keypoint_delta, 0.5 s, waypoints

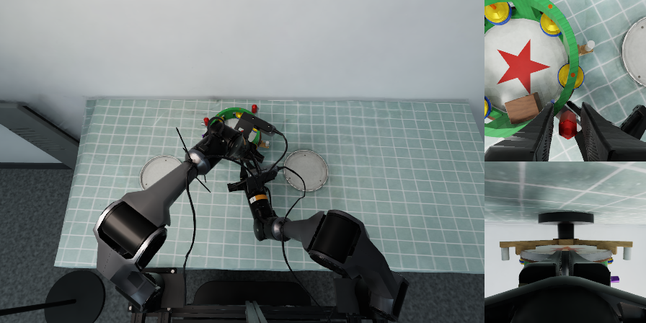R 8 784 325, -28 23 93, -96 0 -29, 8. L 7 717 339, 20 93 31, 85 -1 -52, 26. Camera 851, 0 92 39, 100 0 0

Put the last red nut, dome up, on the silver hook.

R500500500492500498508500502 L516493491474498536452497500
